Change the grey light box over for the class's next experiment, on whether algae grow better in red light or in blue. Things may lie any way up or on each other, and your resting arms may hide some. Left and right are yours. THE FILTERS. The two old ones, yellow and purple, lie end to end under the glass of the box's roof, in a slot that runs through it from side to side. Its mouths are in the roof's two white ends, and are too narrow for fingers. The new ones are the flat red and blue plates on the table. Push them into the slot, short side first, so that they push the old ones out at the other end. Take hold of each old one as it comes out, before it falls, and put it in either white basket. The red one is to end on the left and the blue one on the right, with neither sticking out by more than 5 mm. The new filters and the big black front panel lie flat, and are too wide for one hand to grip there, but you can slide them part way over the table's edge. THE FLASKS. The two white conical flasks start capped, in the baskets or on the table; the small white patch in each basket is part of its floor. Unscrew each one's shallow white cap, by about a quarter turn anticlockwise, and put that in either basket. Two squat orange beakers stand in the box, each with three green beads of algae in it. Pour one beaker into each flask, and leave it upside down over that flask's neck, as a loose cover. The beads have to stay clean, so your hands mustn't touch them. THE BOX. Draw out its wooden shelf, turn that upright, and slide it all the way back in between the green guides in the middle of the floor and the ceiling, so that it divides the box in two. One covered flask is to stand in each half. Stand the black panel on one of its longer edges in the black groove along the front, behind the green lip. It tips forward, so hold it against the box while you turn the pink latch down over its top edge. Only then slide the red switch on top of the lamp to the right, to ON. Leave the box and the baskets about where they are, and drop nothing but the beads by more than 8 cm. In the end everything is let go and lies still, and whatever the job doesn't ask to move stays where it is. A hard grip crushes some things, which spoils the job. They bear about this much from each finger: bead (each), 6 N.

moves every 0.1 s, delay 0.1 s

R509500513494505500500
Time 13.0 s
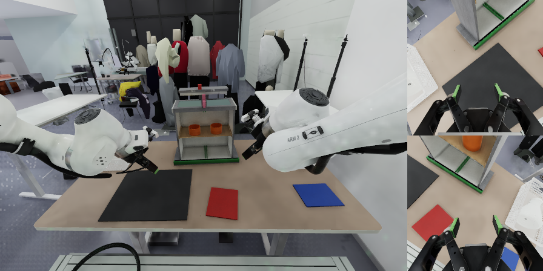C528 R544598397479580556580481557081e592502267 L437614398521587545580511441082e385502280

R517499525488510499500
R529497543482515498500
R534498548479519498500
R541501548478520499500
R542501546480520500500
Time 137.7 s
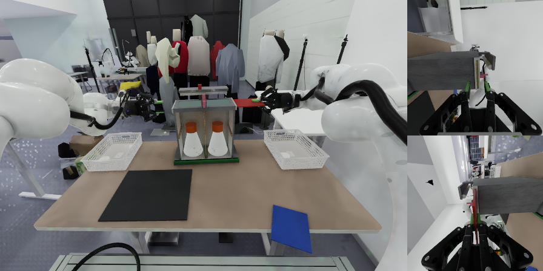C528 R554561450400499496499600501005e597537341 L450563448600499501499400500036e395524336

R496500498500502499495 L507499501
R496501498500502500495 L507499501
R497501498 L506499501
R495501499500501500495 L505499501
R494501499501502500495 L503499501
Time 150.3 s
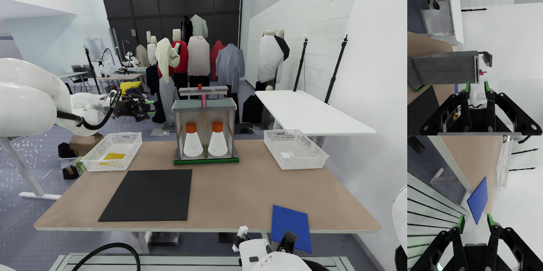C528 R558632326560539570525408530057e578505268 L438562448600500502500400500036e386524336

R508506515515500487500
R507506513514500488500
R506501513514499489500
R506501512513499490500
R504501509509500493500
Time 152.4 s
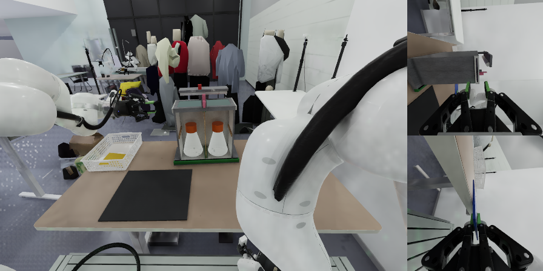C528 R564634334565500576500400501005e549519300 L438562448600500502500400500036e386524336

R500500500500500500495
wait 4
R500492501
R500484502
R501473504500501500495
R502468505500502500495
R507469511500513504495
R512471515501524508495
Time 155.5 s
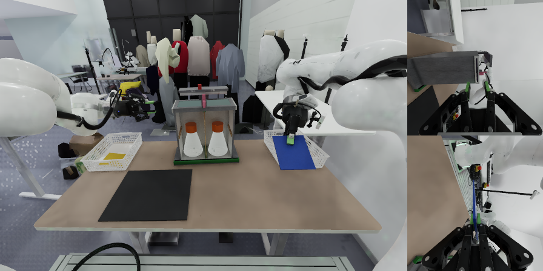C528 R573580393446538425489408461005e598529334 L438562448600500502500400500036e386524336

R491482557493537510495
R492483558493537510495
R490484557493537510495
R490485556492537510495
R491484553492537511495
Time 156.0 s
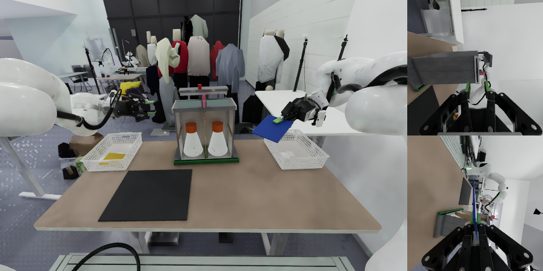C528 R570573422407520469486403482005e606530333 L438562448600500502500400500036e386524336

R494484553493537511495
R495485550494537511495
R494484548494537511495
R483489534495527508495
R474493520497516504495
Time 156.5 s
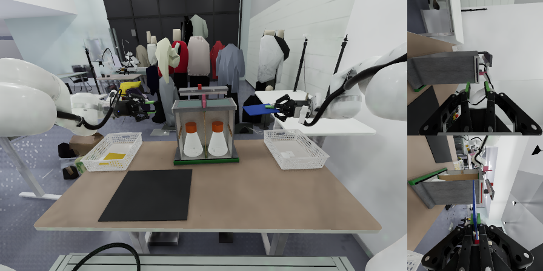C528 R567567447405502530498400500005e603519322 L438562448600500502500400500036e386524336

R479495509500506502495
R490497503
R499498498
R500497499
R499497500
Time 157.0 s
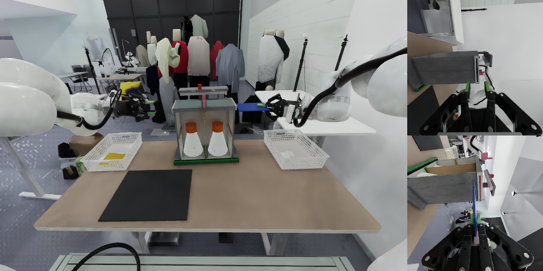C528 R561566450406500535500400500005e599516319 L438562448600500502500400500036e386524336

R499497500
R500497500
R500497500
R500498500
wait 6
R500497499
R500494498
R501490498
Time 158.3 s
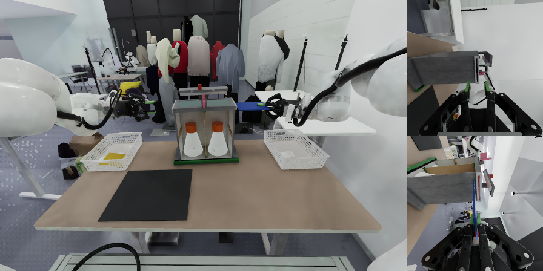C528 R561565449406500535500400499005e599515318 L438562448600500502500400500036e386524336

R501490497499500501495
R499493497
R496495498
R495498499
R496499500
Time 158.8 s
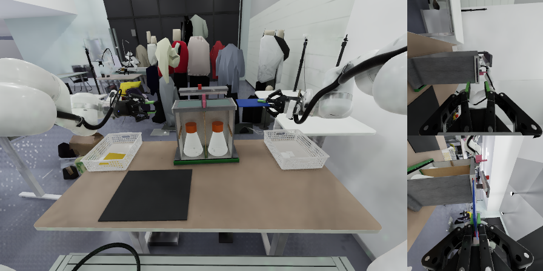C528 R560561448406499535501400500005e599514317 L438562448600500502500400500036e386524336

R498501500
hold
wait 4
R499501500501501500495 L502499500
R499502501 L505499500
R498502500 L507500500
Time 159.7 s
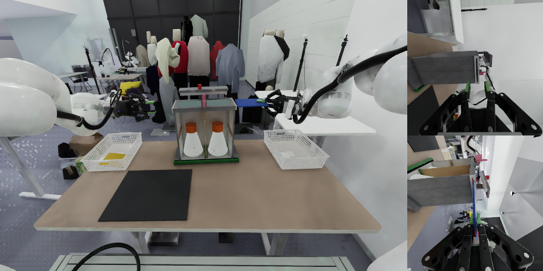C528 R560561448407499536501400500005e598514316 L439562448600500501500400500036e386524336

R498500501 L508501501
R498500501 L505501501
R498500501 L505500501
R498500500 L506500501
L507500501
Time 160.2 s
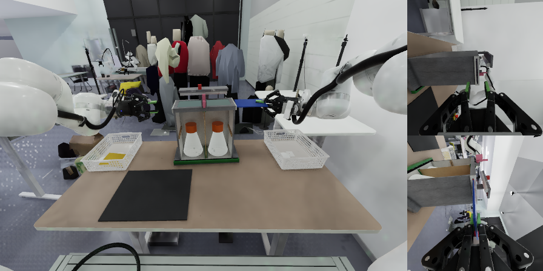C528 R559561448407499536501400500005e598514316 L442562448600500501500400500036e387523336

R498500500 L507500501
R497500501 L506500501
R497500501 L505500501
R498500500 L506500501
R498500500 L506500501
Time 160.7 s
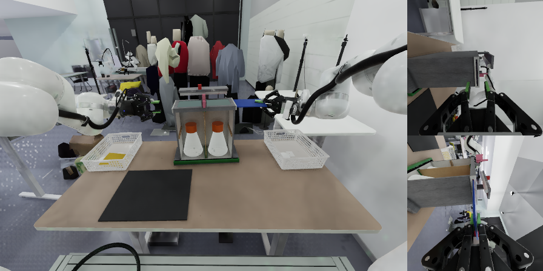C528 R558561449407499536501400500005e598514316 L445562448600500501500400500036e388523336

R497500500501499500495 L506500501
R497500501 L506501501
R497500501500498500495 L506500500
R497501501 L506500500
R497501501500497500495 L506500501
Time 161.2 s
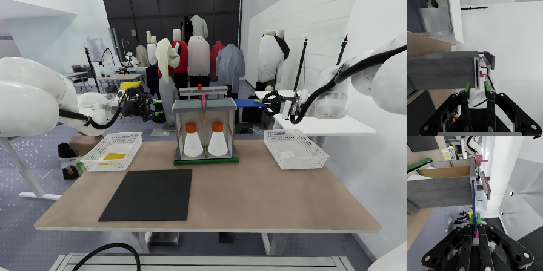C528 R556561449406499534501400499005e598514317 L448562448600500501500400500036e389523335

R496501502 L506501501
R497501502 L506501501
R497501502500498500495 L507500501
R496500502 L507500501
R496500502500497500495 L505500501
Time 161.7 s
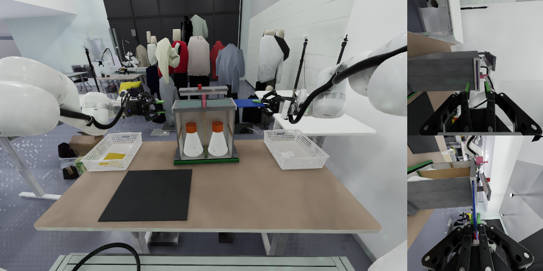C528 R555561449405499532501400499005e598515318 L451562448600500501500400500036e390523335

R495501501 L503500501
R494501502500498500495 L502500501
R493501501 L502500501
R492500501 L502501501
R494501501
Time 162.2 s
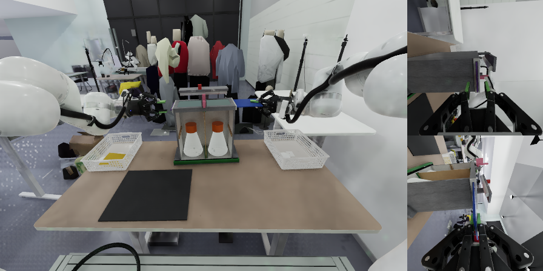C528 R552561450404499529501400499005e597516320 L452562448600500501500400500036e390523335

R494500501
R493500501
R494500500
R493500500
R494500500
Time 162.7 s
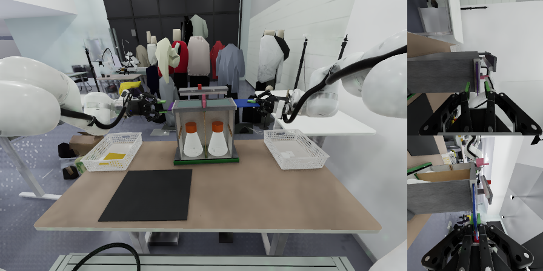C528 R549561450404499529501400500005e596516320 L453562448600500502500400500036e390523335

R494500500
R493501500
R493500500
R494500500
R494500500
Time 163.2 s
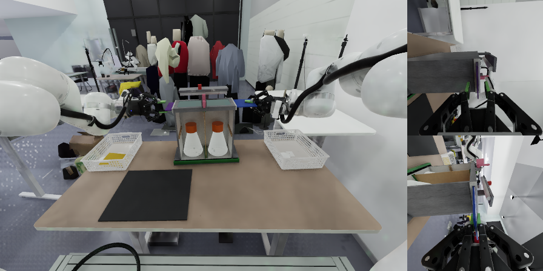C528 R545561450404499529501400500005e596516319 L452562448600500502500400500036e390523335

R493500500
R493501500
R493500500
R494500500
R494500500
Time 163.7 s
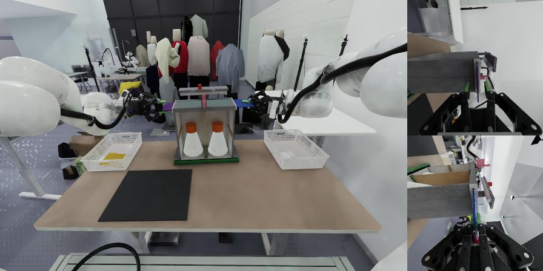C528 R542561450404499529501400500005e595515319 L452562448600500502500400500036e390523335

R493500500
R493500500
R494500500
R494501500
R494500500
